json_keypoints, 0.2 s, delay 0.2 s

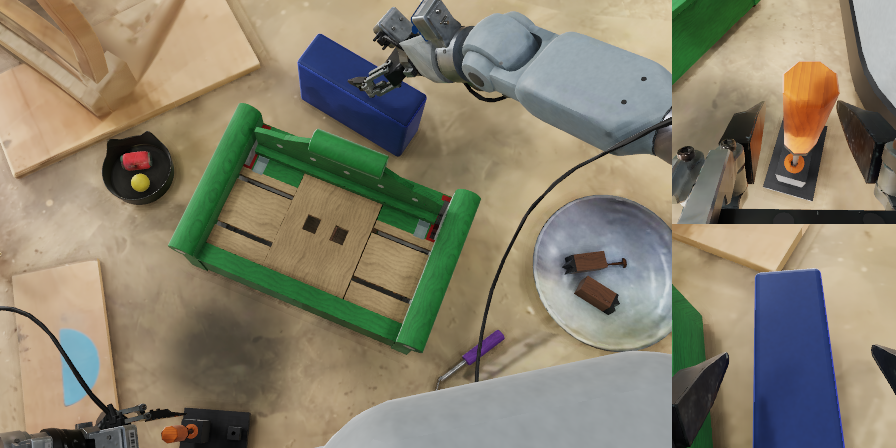R 654 -102 200, 47 47 -74, 71 -71 0, 92. L 132 273 204, 0 -76 -65, -100 1 0, 47. Camera 109 56 1221, 26 -5 -96, -20 -98 0
{"right": {"points": [596.9, -159.2, 289.7, 614.0, -62.6, 200.7, 693.0, -141.8, 200.2]}, "left": {"points": [132.4, 364.2, 282.2, 98.5, 273.6, 203.7, 165.2, 273.1, 203.9]}}

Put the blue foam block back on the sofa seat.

{"right": {"points": [589.1, -159.6, 250.8, 605.7, -62.8, 162.0, 685.3, -141.6, 161.7]}, "left": {"points": [133.1, 375.8, 333.1, 98.8, 285.2, 254.6, 166.6, 284.7, 254.8]}}
